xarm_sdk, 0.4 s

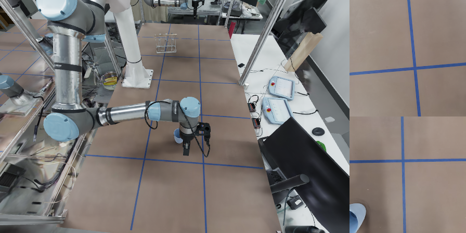R 459 -811 267, 1 -8 -100, -2 -100 8, 88. L 536 801 246, 10 6 -99, -11 -99 -7, 88. Camera 419 -1139 1000, -3 58 -82, 100 6 0
right.set_servo_cartesian([459.3, -810.8, 266.6, 175.6, -0.7, -1.0])
right.set_gripper_position(850)
left.set_servo_cartesian([536.3, 801.0, 246.3, -175.8, -5.4, -6.5])
left.set_gripper_position(850)

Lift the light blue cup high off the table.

right.set_servo_cartesian([449.1, -776.6, 232.7, 178.1, -0.5, -1.0])
right.set_gripper_position(388)
